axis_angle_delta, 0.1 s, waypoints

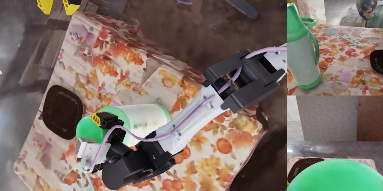R -505 98 164, -14 99 4, 99 15 -2, 92. L -280 391 148, -92 -37 -12, -38 93 -1, 94. Camera -107 -298 711, -33 46 -83, 43 -71 -56

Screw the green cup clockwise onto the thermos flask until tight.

right position: -0.9 -0.7 0.2; rotation: 0.03 0.06 1.00 2.7; gripper: 8.6
left position: -0.1 -0.1 0.0; rotation: -0.29 0.87 -0.41 0.2; gripper: 9.4
